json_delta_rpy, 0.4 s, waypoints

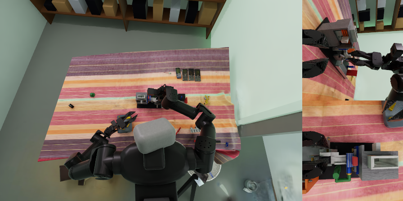R 428 -54 102, 2 24 -97, 100 -7 0, 24. L 325 134 102, 55 -82 -15, -83 -56 0, 24. Camera 66 0 1286, 30 0 -96, -5 -100 -2

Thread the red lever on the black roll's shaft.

{"right": {"position": {"x": -12.9, "y": -23.2, "z": 55.6}, "rotation": {"roll": -0.6, "pitch": 3.9, "yaw": 4.9}, "grip": 0.27}, "left": {"position": {"x": 0.2, "y": 0.2, "z": -0.1}, "grip": 0.27}}
